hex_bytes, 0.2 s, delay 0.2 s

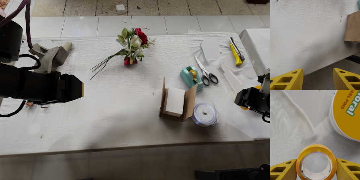R 417 501 198, 13 93 33, 92 2 -40, 47. L -148 363 168, 48 84 25, 88 -48 -6, 38. Camera 556, 2 90 44, 100 -3 0

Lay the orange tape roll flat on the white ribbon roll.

7AE7417CD8977ED64F8C4800800800800800800963
